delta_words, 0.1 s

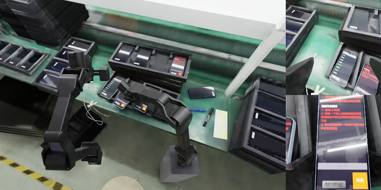R -14 822 459, 22 91 36, 86 0 -51, 73. L -254 589 508, 2 64 77, 100 1 -3, 86. Camera 866, -2 85 53, 100 2 0

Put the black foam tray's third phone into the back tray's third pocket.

R up 4 close 14 L right 0 tipaway 0
